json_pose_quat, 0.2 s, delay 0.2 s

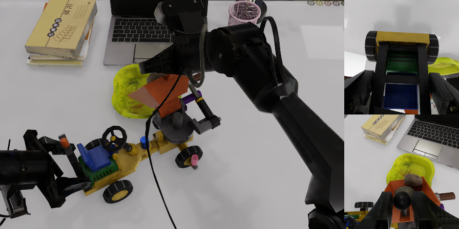R 458 -34 240, 55 43 -71, 45 -87 -18, 22. L 307 147 109, 36 -63 -69, 87 49 0, 66. Camera 6 -37 726, 56 -1 -83, -1 -100 0
{"right": {"position": [0.458, -0.034, 0.240], "rotation": [0.170, -0.907, -0.184, -0.338], "gripper": 0.022}, "left": {"position": [0.307, 0.147, 0.109], "rotation": [0.341, 0.465, 0.792, -0.200], "gripper": 0.066}}

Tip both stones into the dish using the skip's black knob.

{"right": {"position": [0.471, -0.024, 0.235], "rotation": [0.166, -0.910, -0.191, -0.329], "gripper": 0.012}, "left": {"rotation": [0.341, 0.464, 0.793, -0.200], "gripper": 0.060}}
